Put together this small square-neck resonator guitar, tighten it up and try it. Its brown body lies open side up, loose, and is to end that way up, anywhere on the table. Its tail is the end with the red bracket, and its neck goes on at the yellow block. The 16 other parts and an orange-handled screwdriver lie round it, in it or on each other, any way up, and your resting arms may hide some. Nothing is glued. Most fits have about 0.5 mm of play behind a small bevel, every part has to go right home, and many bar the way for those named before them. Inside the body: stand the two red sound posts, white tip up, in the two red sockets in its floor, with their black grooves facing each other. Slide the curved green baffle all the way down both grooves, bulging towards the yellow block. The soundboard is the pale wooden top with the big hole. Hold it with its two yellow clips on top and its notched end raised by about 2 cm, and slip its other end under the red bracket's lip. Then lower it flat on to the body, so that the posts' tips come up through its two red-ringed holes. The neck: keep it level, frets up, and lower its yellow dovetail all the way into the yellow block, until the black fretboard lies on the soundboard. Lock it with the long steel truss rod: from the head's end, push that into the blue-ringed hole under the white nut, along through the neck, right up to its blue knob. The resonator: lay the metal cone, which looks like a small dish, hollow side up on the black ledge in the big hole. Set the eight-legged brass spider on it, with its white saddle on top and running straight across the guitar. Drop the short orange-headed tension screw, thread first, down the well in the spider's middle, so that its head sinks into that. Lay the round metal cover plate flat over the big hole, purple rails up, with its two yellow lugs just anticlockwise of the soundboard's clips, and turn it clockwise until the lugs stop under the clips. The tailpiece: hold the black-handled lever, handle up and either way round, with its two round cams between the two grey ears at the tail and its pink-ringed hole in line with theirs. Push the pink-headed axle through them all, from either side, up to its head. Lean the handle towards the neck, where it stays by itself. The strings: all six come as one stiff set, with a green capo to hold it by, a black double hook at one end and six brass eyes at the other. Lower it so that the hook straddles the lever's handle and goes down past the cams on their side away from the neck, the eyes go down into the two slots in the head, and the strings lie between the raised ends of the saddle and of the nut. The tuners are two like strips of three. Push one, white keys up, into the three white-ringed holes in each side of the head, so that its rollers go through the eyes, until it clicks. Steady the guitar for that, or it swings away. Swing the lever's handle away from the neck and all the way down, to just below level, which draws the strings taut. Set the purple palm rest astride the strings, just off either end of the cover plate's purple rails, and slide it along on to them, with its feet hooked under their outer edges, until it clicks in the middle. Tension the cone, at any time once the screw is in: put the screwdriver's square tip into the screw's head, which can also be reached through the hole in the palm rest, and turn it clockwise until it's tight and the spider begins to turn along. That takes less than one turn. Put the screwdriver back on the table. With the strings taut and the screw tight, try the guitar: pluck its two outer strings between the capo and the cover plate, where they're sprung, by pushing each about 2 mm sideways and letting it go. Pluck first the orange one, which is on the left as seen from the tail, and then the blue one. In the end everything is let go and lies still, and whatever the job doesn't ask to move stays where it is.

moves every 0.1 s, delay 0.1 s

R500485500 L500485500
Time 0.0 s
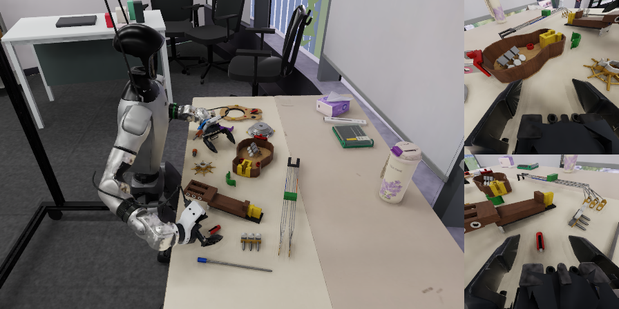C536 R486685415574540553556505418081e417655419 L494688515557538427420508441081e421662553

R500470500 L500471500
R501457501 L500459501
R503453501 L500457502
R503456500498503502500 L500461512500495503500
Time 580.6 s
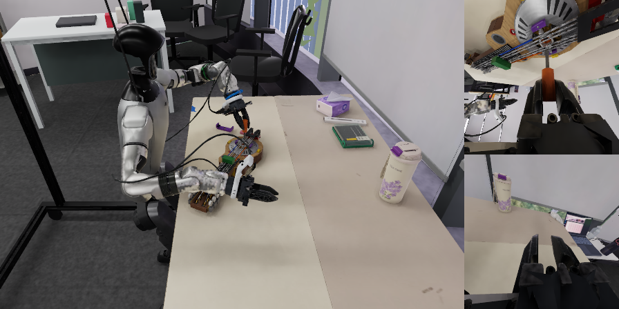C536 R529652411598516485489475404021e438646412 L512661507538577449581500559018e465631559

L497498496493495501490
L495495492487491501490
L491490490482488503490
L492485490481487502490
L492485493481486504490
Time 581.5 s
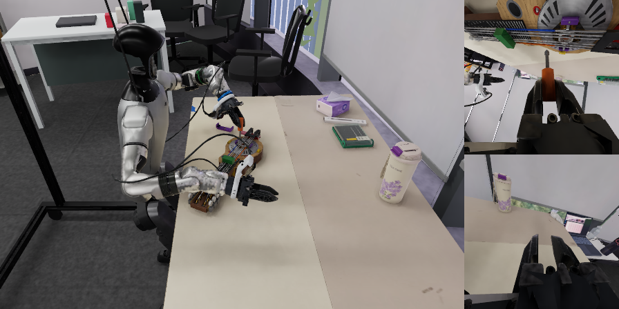C536 R529652411598516485489475404021e438646412 L508658506550563441555529578018e456637563

L490493505487485512490
L489496506488485513490
L488497507488485515490
L487499508489486516490
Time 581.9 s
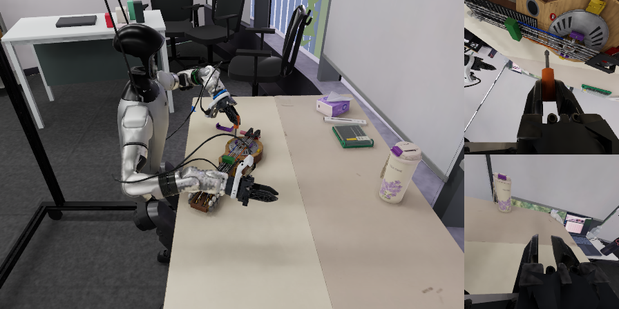C536 R529652411598516485489475404021e438646412 L504658509552563443534546582018e451637566

L486500508489486517490
L484502508490487518490
L484503508490488518490
L483503508491488519490
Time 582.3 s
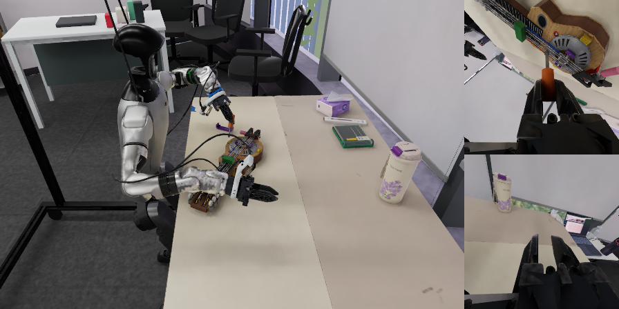C536 R529652411598516485489475404021e438646412 L500659513549568445511558580018e446636569

L482504507491489520490
L481504506491489520490
L481505505491490520490
L480505505491490521490
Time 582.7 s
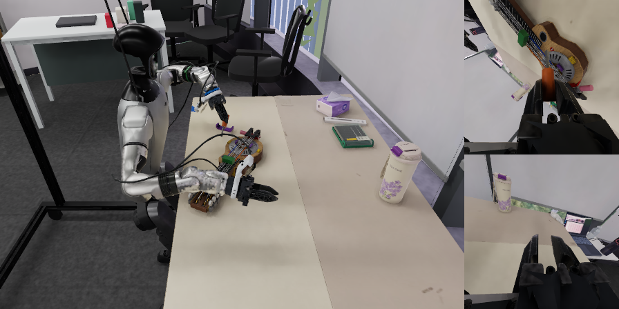C536 R529652411598516485489475404021e438646412 L493661516540573445486565575018e441633570

L480505504491491521490
L479505504491491521490
L479504503491491521490
L480503502491492521490
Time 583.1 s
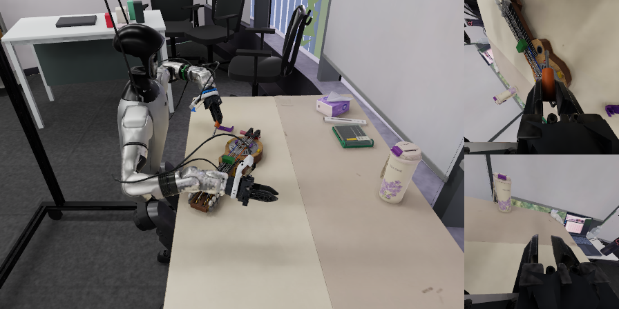C536 R529652411598516485489475404021e438646412 L486663518529576442463565566018e437630571

L481502501491492521490
L481502501490491521490
L481503502490490522490
L483501501490490521490
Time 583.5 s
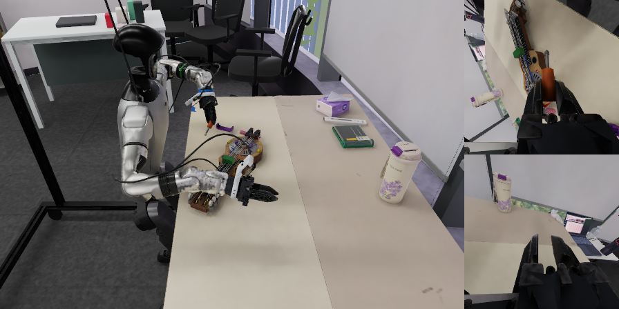C536 R529652411598516485489475404021e438646412 L479665518516576437442559556018e433627572

L485500500490490520490
L486500500490489520490
L487501500489489520490
L489501501489488520490
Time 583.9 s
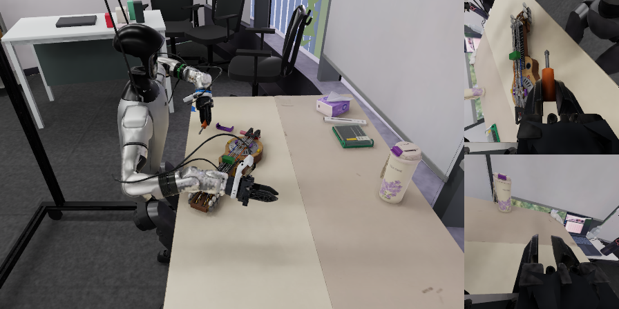C536 R529652411598516485489475404021e438646412 L474665518507571430424549542018e430626572

L490501501489487519490e495492500
L492502501490486519490e495492500
L495501501490486518490
L498502502490484517490
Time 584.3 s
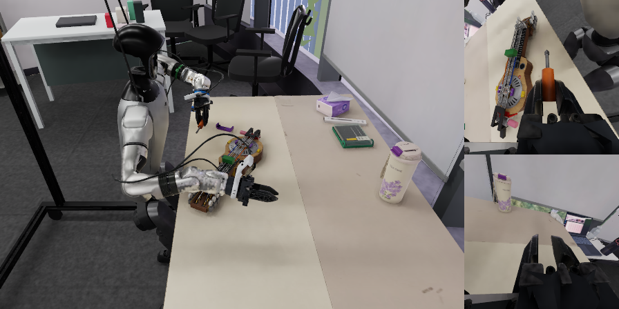C536 R529652411598516485489475404021e438646412 L471666519504564424410536525018e428624572

L498505503491483518490
L499507505492482517490
L501508506493482516490
L502511508494480515490
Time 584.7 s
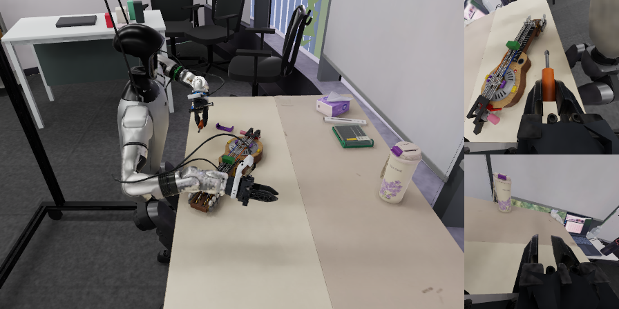C536 R529652411598516485489475404021e438646412 L470668520507559419402519505018e426624572

L504512509495480514490
L504515511497479514490
L504517513498479513490
L502519514499479513490
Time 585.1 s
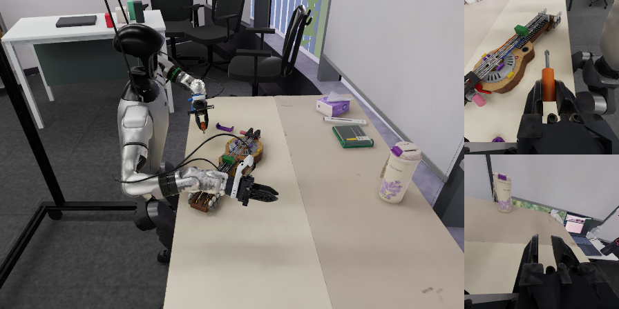C536 R529652411598516485489475404021e438646412 L472673524518558421402505482018e424624572

L501518514500481511490
L500516512501484510490
L499513511501488508490
L499511509500490506490
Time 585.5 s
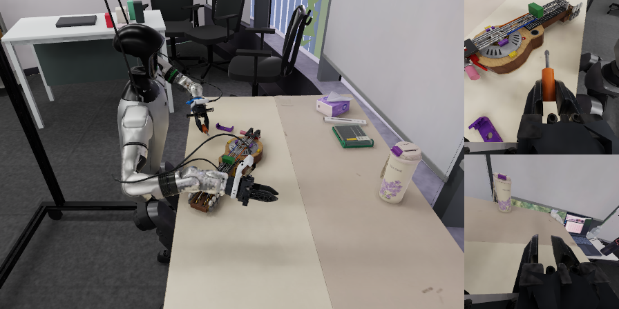C536 R529652411598516485489475404021e438646412 L473678528527561426407497464018e422624571

L498510508500491505490
L498510507500492505490
L497510506500493506490
L497510506500493506490
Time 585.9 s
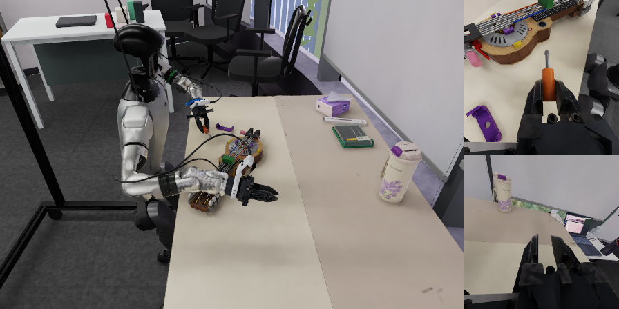C536 R529652411598516485489475404021e438646412 L474680530530563429410495457018e421624571

L497508506500493505490
L497506504500495504490
L497504502500497503490
L497502501499498502490
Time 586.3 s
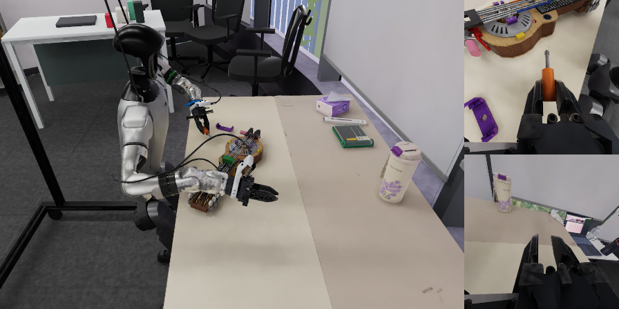C536 R529652411598516485489475404021e438646412 L474682532532565431412493452018e421625571

L497502500
L497502499
L497502499
L498501499
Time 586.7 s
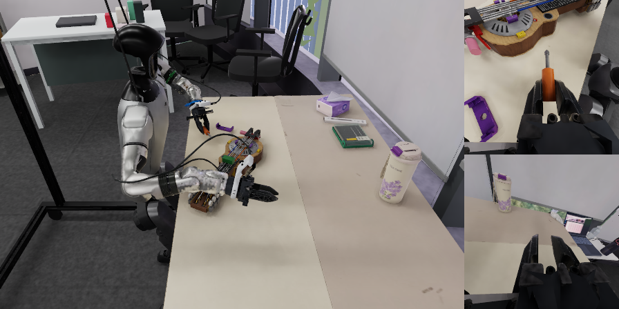C536 R529652411598516485489475404021e438646412 L473682532532565431413492452018e421625571

hold
hold
hold
hold
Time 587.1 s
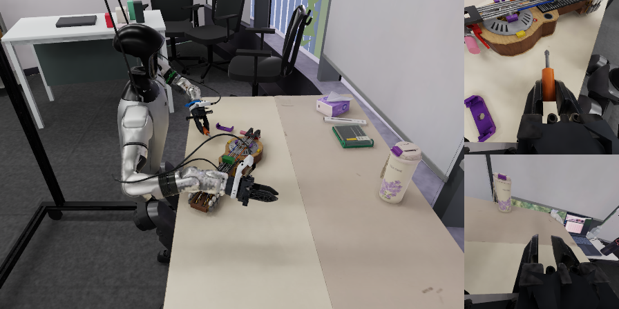C536 R529652411598516485489475404021e438646412 L473682532532564431413491451018e421625571

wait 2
L500508500
L500515500
L500516502
L497516502
L498514502
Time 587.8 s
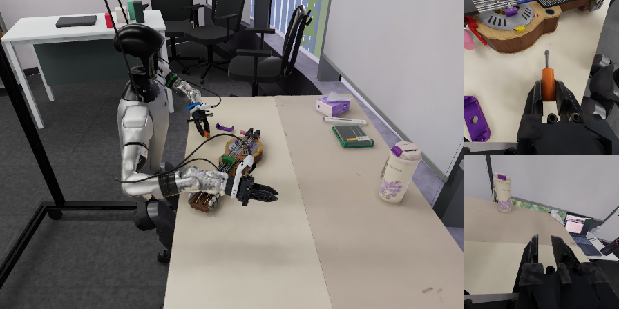C536 R529652411598516485489475404021e438646412 L473686531533564430414491451018e421629571

L499512501
L499511501
L499508501
L500507501
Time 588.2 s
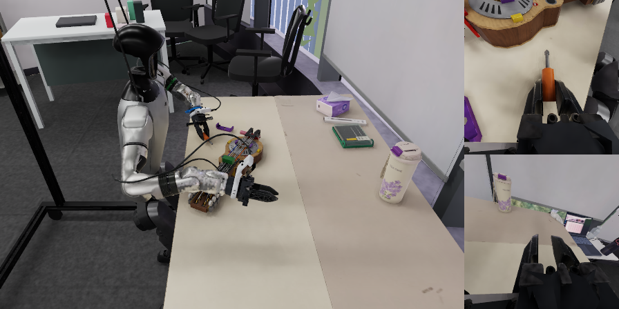C536 R529652411598516485489475404021e438646412 L473690531533564430414490451018e421632571

L500508501
L500508501
L500505501
L500503501
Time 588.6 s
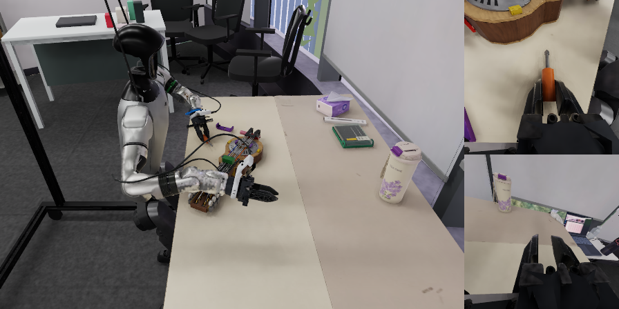C536 R529652411598516485489475404021e438646412 L473692532533564430414490451018e421634570

hold
hold
hold
hold
hold
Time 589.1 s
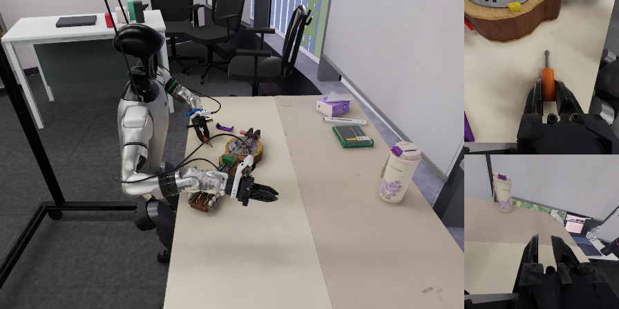C536 R529652411598516485489475404021e438646412 L473692532532564431413491451018e421634570

hold
L500500500500500500515
L500500500500500500515
L500500500500500500512
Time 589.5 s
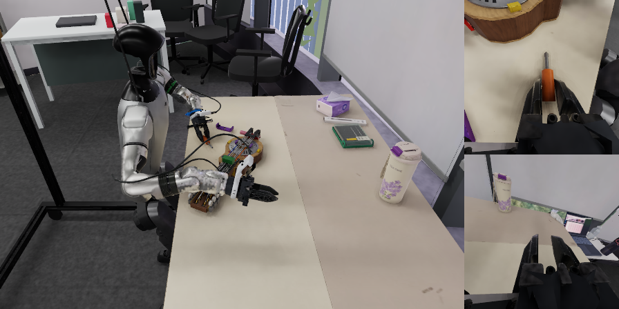C536 R529652411598516485489475404021e438646412 L473692532532564431413491451030e421634570

hold
hold
hold
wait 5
L496490510500500500512
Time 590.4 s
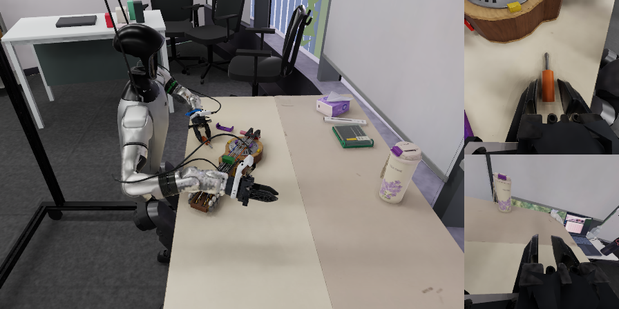C536 R529652411598516485489475404021e438646412 L473692532532564431413491451032e421633570

L491481520500500500512
L494473527499495497507
L503470526497491494500
L512474529497485490500
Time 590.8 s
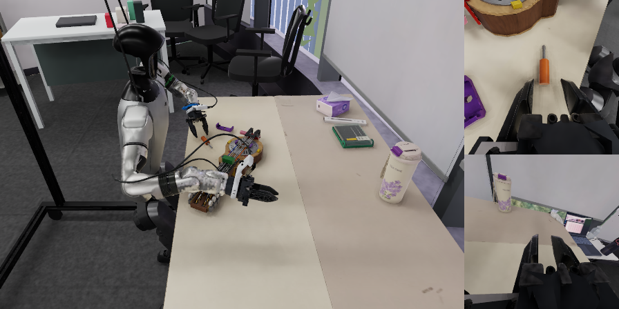C536 R529652411598516485489475404021e438646412 L469687539534565432415490448044e418627570

L517479532498481489500
L517486536499478489500
L515491539500478491500
L512496539500478492500
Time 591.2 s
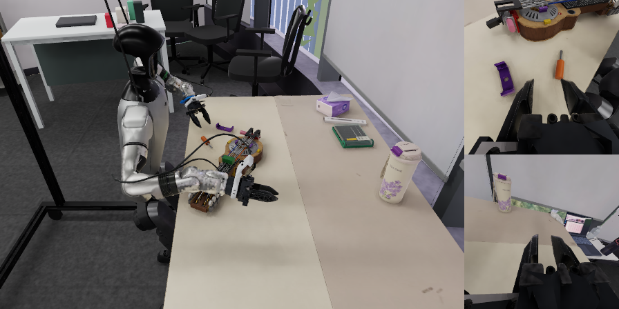C536 R529652411598516485489475404021e438646412 L473681550556558441428498430044e413626569

L508500535500481494500
L506502529499484495500
L506505521499487496500
L504508515498489498500
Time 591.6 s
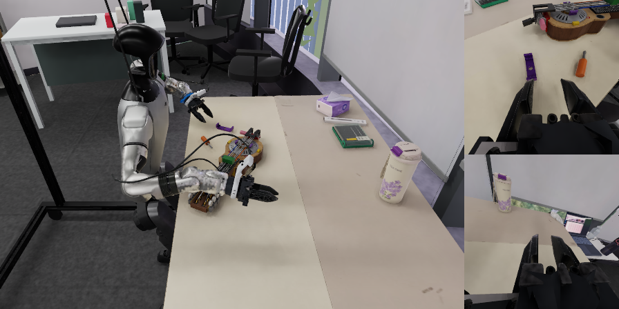C536 R529652411598516485489475404021e438646412 L476682560570554453443502418044e410629568

L503509511498491499500
L502508510498493500500
L502508509498494500500
L501507509499494500500
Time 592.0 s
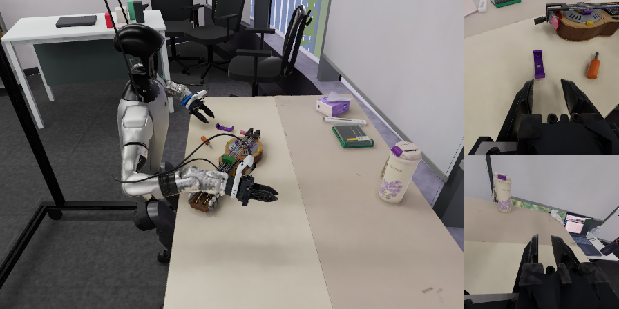C536 R529652411598516485489475404021e438646412 L478684563575551458450502414044e409633567

L501508509499494500500
L501507508499494500500
L500505506499496500500
L499503504
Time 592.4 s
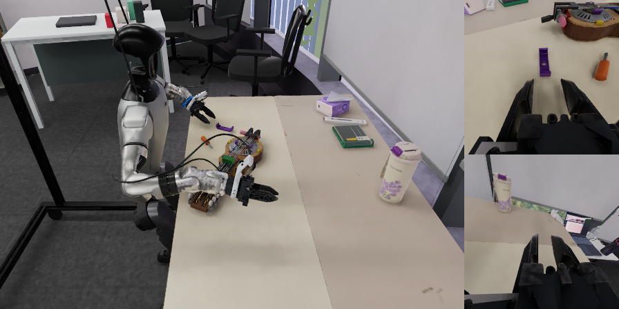C536 R529652411598516485489475404021e438646412 L479686565577550461455501411044e410635567

L499501503
L499501502
L499501502
hold
hold
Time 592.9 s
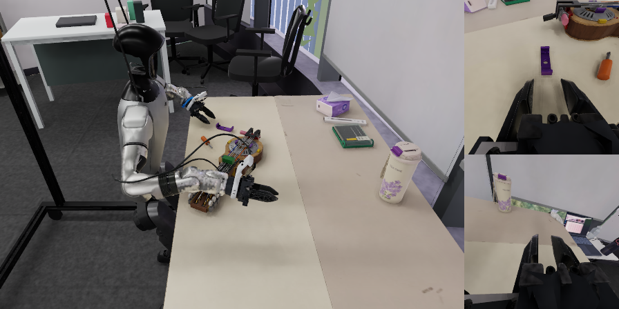C536 R529652411598516485489475404021e438646412 L479687565578550462455501411044e410636567

hold
L506504497
L512507494
L511508494
L507510495
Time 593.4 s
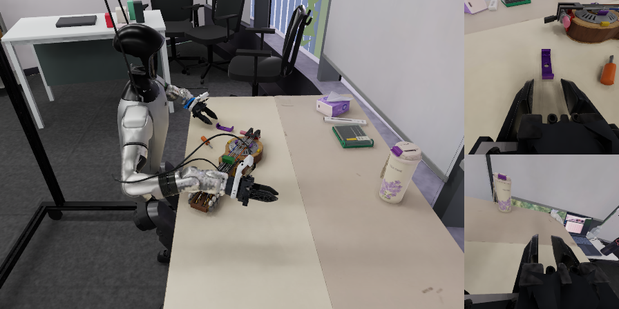C536 R529652411598516485489475404021e438646412 L482688564578549461456500410044e411638567

L506509496
L507508496
L505507496
L503505498
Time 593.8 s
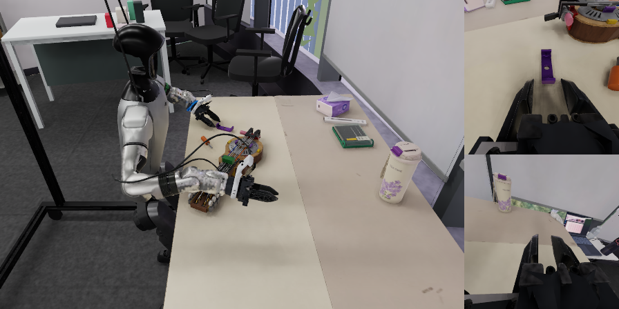C536 R529652411598516485489475404021e438646412 L485690563578549462456500410044e413640567

L503504498
L505505497
L506505496
L503505498
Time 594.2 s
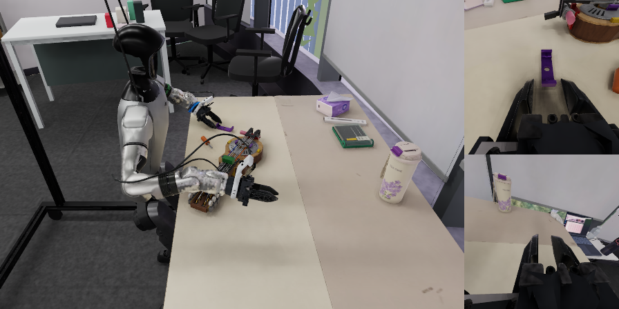C536 R529652411598516485489475404021e438646412 L486691562578549462456500410044e414641567

L500503499
hold
hold
hold
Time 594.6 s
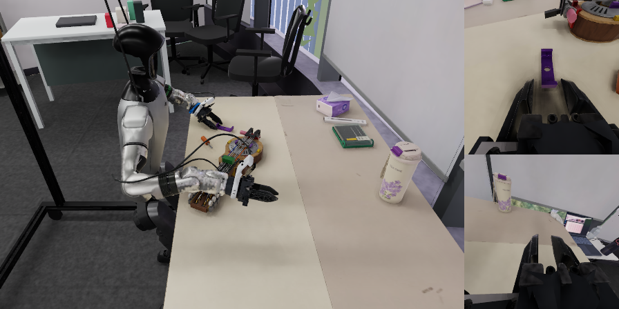C536 R529652411598516485489475404021e438646412 L487692562578550462456500410044e415642567

L500500499501500500465
L500500499501500500465
L500500499500500500477
L500500500500500500487
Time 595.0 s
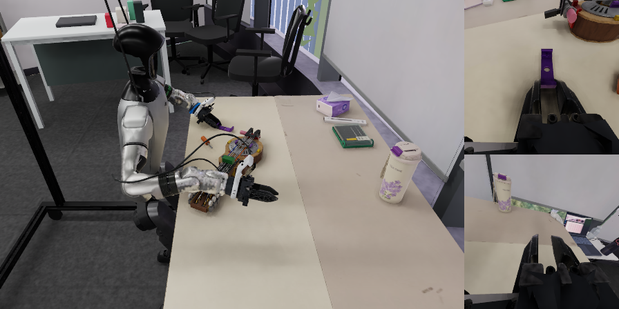C536 R529652411598516485489475404021e438646412 L487692561578550462456500410022e415642567

L500500500500500500487
L500500500500500500487
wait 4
R504498502499492502515 L502487494499502500490
R507496505498485504515 L504475487499505499490
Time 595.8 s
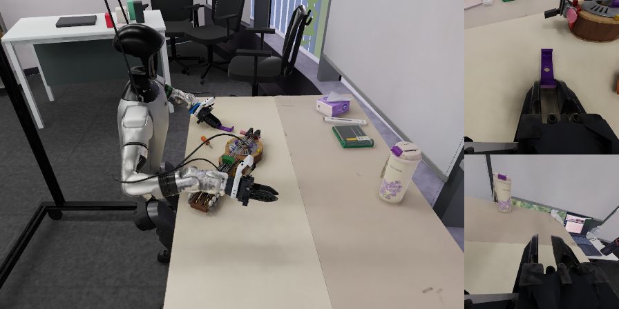C536 R529652411598517487492475404027e439645412 L486691561577551462455500411022e415640567

R506494506498482505509 L509468476498510498490
R504495508499482505500 L513468468496512496490
R502497507499485505500 L512475470496512496490
R501496508499486504500 L509478468495512497490
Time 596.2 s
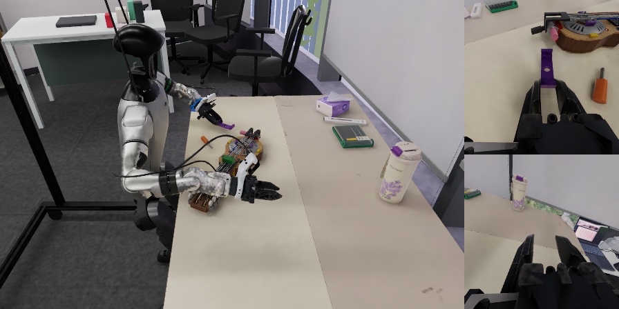C536 R531650413597522508514473405035e440641411 L489682552572549451444499417022e416635569

R499497510499485505500 L508479465495514497490
R499496509499486504500 L506481467496513498490
R497497510499486505500 L504482465495513498490
R495498512499485505500 L502483463495514498490
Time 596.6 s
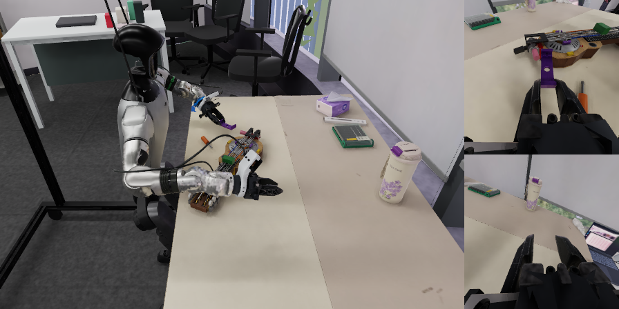C536 R530648417593527524531474409035e442638410 L491676541565545438432498427022e419634570

R495498510499487505500 L502485467495513498490
R494498512499486505500 L501486466495514499490
R492499515499484506500 L501486463494515499490
R493499512499487505500 L501488468494512499490
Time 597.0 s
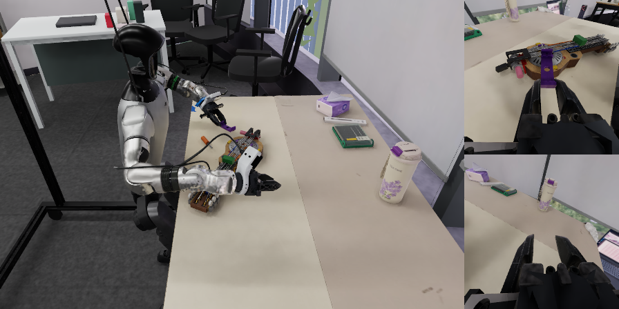C536 R528648422585533540549476416035e443635410 L492671529554539426420496440022e424635570

R491501514499486505500 L501490468493512499490
R489501518499484506500 L503490465492514498490
R491500515499487505500 L503491470494512498490
R490502517499487505500 L502494470496513499490
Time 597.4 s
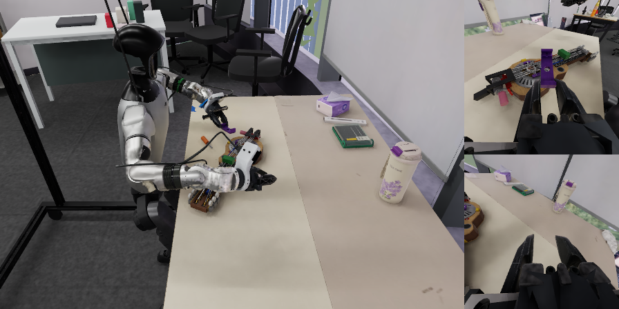C536 R525647428575538555565479427035e445634410 L493666518543530415412494453022e430639570

R488504520500485506500 L504495467496514499490
R490503517500487505500 L505494470495512498490
R489504520500487506500 L503498470497513500490
R487506524500485507500 L503496467498514499490
